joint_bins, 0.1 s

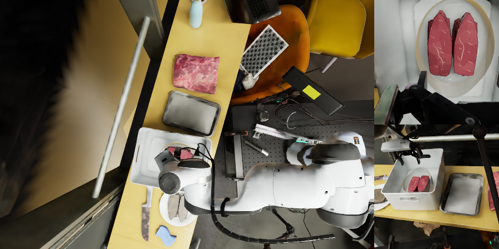R joints -1 27 2 -99 -3 126 14, 662 11 215, -1 -2 -100, 19 98 -2, 89. Camera 603 -141 1175, 0 -3 -100, -100 2 0

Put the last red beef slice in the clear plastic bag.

128 128 128 128 128 128 128 255
